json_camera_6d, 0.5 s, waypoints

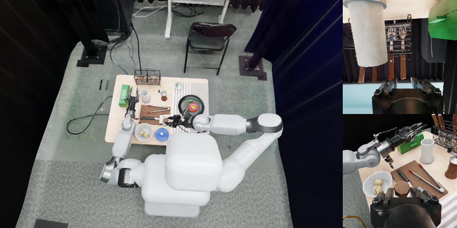R -37 47 1247, -71 -1 70, 48 -73 48, 39. L -273 -204 1337, 11 -98 18, -99 -11 0, 34. Camera 1351, 1 -35 -94
{"right": {"position": [-0.037, 0.047, 1.247], "rotation": [-0.505, -0.684, -0.526, 0.485, -0.729, 0.483], "gripper": 0.039}, "left": {"position": [-0.273, -0.204, 1.337], "rotation": [-0.017, 0.184, 0.983, -0.994, -0.113, 0.004], "gripper": 0.034}}

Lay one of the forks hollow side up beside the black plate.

{"right": {"position": [0.003, 0.091, 1.246], "rotation": [-0.565, -0.592, -0.575, 0.417, -0.806, 0.420], "gripper": 0.000}, "left": {"position": [-0.274, -0.205, 1.336], "rotation": [-0.017, 0.181, 0.983, -0.994, -0.113, 0.004], "gripper": 0.034}}
